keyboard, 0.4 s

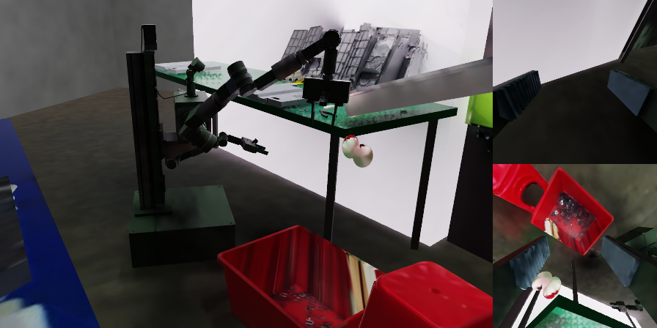R 267 384 1474, -7 100 -5, -95 -5 32, 65. L 114 855 2585, 91 38 15, 16 0 -99, 86. Base. Camera 1253, 0 34 94, 100 0 0

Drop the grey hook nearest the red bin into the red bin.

esc
